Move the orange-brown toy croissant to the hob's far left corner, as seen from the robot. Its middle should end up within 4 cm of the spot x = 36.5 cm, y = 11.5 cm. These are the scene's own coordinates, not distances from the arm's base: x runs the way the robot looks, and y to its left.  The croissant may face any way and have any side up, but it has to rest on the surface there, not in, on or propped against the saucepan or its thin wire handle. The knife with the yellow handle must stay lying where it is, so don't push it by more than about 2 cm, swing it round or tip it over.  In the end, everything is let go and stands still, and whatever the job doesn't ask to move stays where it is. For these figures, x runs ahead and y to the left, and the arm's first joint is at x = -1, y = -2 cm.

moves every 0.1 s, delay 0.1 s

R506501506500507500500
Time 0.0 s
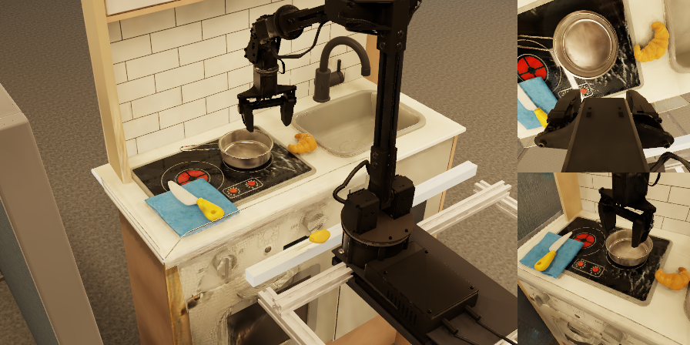C535 R503635480501600502405502470056

R515503513500514501500
R520506519499517501500
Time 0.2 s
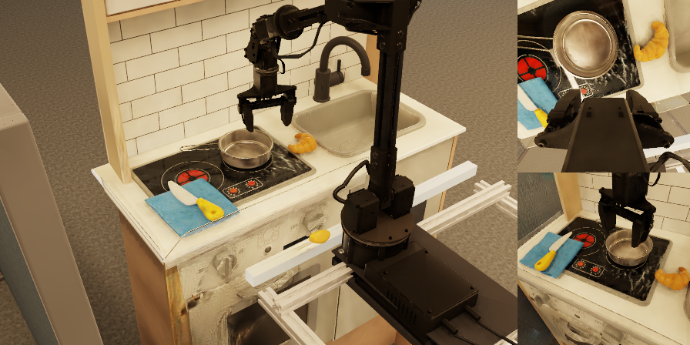C535 R503635480501600502404502471056

R526508524499520500500
R527510524499520500500
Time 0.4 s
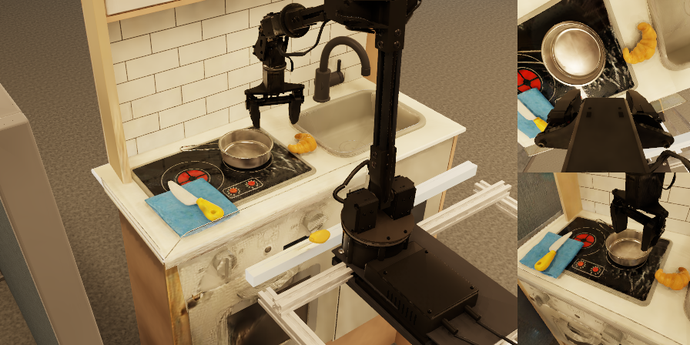C535 R506636483501600501402502480056

R526512523499519501500
R517509515499512501500
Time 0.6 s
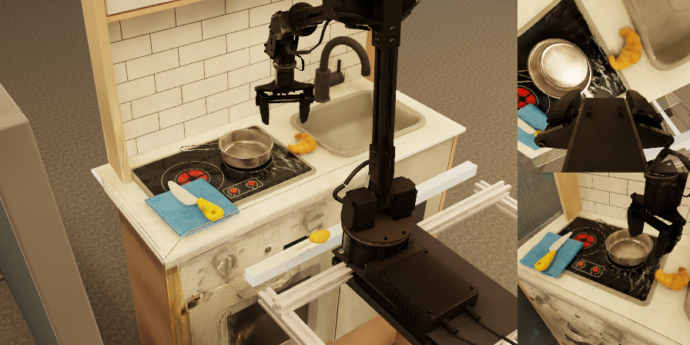C535 R512638489502600500400502495056

R515510513500512501500
R515511513500513501500
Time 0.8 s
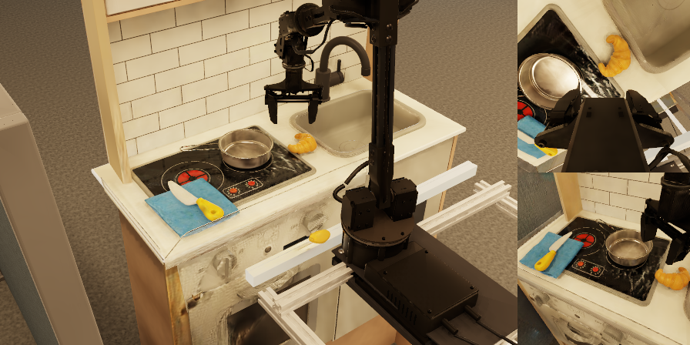C535 R514639491502600499400502503056

R516512513500512501500
R511509509500508500500
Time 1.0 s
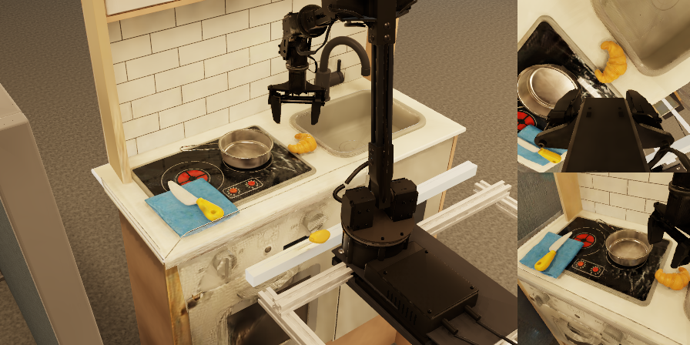C535 R517641494501600499400501510056

R508508506500507500500
R507509506500507501500
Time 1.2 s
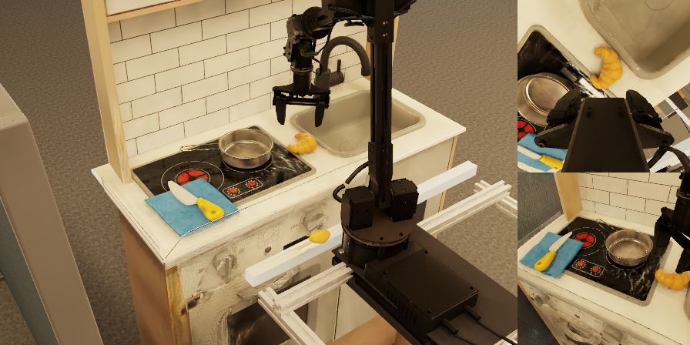C535 R518642495501600499401501514056

R508510506500507501500
R508509505500507501500
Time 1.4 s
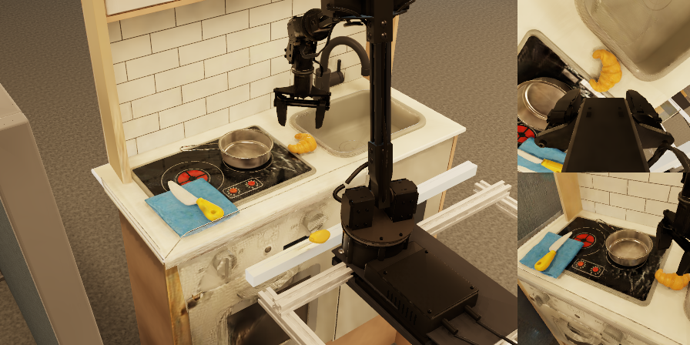C535 R519644496501600499401501517056

R507507505500507500500
R506508504500506500500
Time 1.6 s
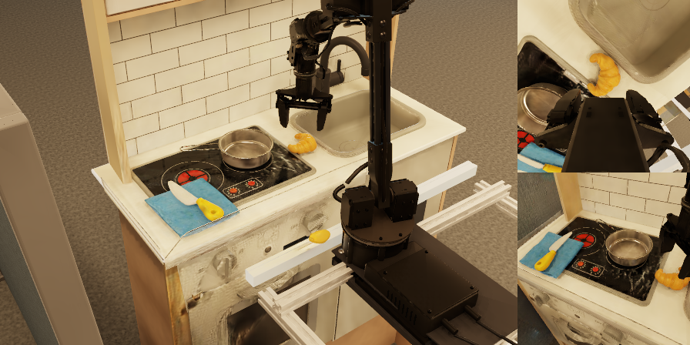C535 R519645497501600499402501520056

R507508505500506501500
R507506504500505501500
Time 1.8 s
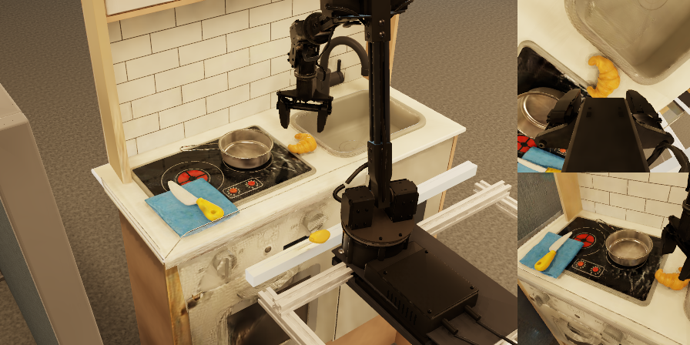C535 R520647497501600499403501523056

R506504502500504500500
R503502502
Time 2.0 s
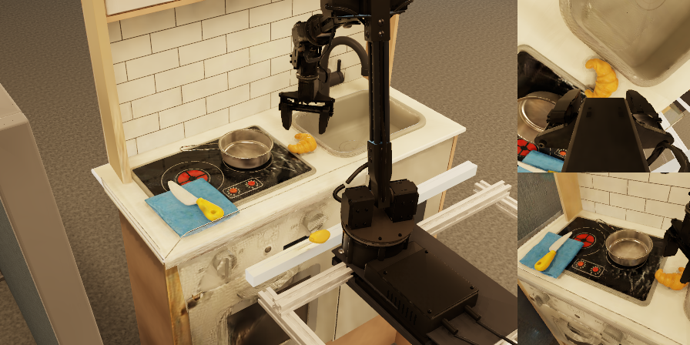C535 R521647498501600499403501525056

R503502502
R503502502
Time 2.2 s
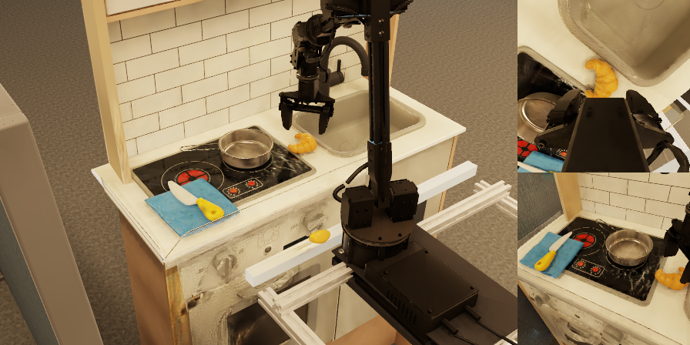C535 R521648498501600499403501526056

R503501501
R503502501
R503501502
R503502501
R503502501
R503501501
R503501501
R503501501
R503501502
R504509502
R505515502
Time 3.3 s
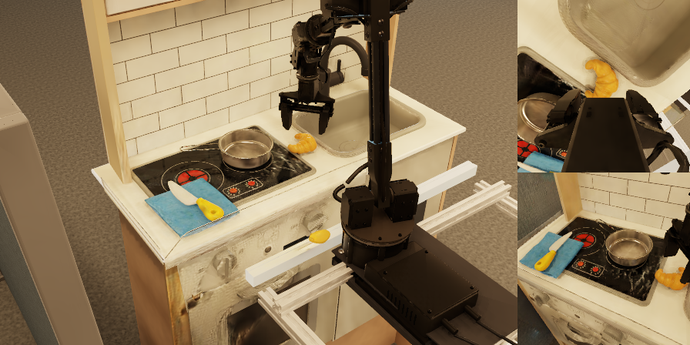C535 R521648498500600499403501526056

R506517500
R505513499
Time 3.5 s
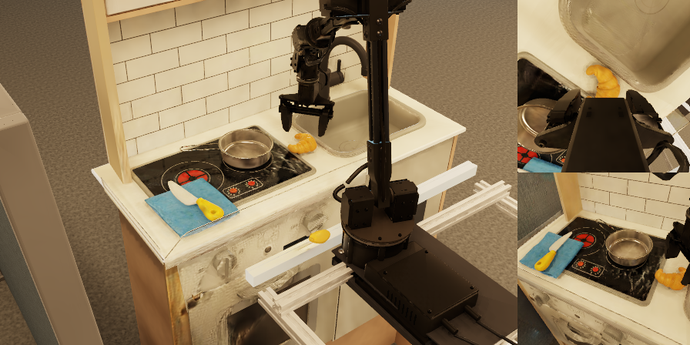C535 R521650500500600501404500527056

R504511499
R504512498
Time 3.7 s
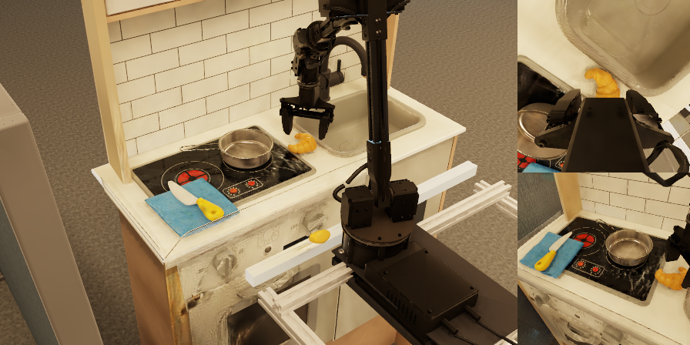C535 R521652500500600501404500527056

R504511498
R503511498
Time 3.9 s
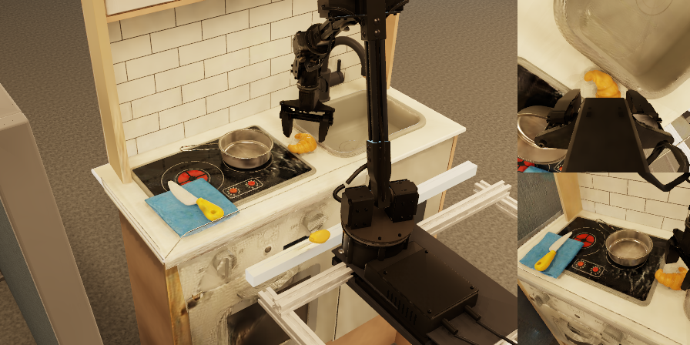C535 R521653500500600501404500527056

R503511498
R503510497
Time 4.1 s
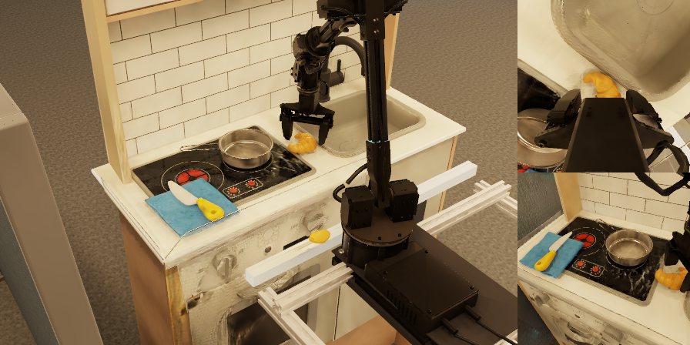C535 R521655500500600501404500527056

R503506497498500500460
R503504499499500500460
